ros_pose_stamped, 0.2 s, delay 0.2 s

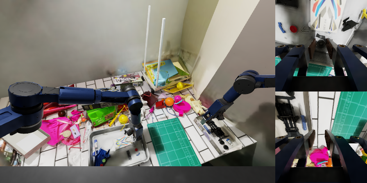R 387 -389 114, -7 18 -98, -35 92 19, 24. L 337 8 20, 0 0 -100, 88 48 0, 27. Base. Camera 22 -1 794, 66 0 -75, 0 -100 0
right_pose: {position: {x: 0.3875, y: -0.3894, z: 0.1145}, orientation: {x: 0.179, y: -0.979, z: -0.096, w: 0.016}}
right_gripper: {position: 0.0243}
left_pose: {position: {x: 0.3370, y: 0.0080, z: 0.0196}, orientation: {x: -0.510, y: -0.860, z: -0.001, w: 0.000}}
left_gripper: {position: 0.0267}
base: {forward: 0.0000, left: 0.0000, turn_left: 0.000}

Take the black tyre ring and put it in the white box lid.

right_pose: {position: {x: 0.3535, y: -0.2864, z: 0.1462}, orientation: {x: 0.151, y: -0.940, z: -0.304, w: 0.037}}
right_gripper: {position: 0.0257}
left_pose: {position: {x: 0.3366, y: 0.0079, z: 0.0195}, orientation: {x: -0.509, y: -0.861, z: -0.001, w: 0.000}}
left_gripper: {position: 0.0065}
